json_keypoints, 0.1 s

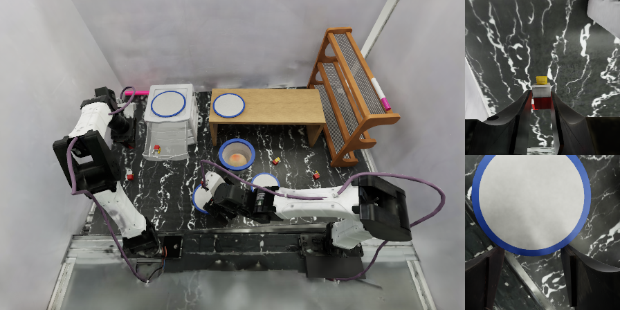R 120 62 96, 38 57 -73, 84 -55 1, 66. L 373 428 103, 25 3 -97, 1 -100 -3, 18. Camera -122 11 846, 51 2 -86, 0 -100 -2
{"right": {"points": [74.6, -7.2, 182.9, 83.9, 85.1, 95.4, 156.1, 38.1, 95.9]}, "left": {"points": [342.8, 424.3, 219.4, 373.5, 408.9, 102.8, 373.0, 446.7, 103.8]}}

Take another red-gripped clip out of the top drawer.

{"right": {"points": [79.1, -4.1, 183.3, 85.6, 86.0, 93.2, 158.3, 38.7, 92.9]}, "left": {"points": [349.0, 445.1, 162.1, 382.8, 437.4, 46.7, 382.5, 457.4, 47.1]}}
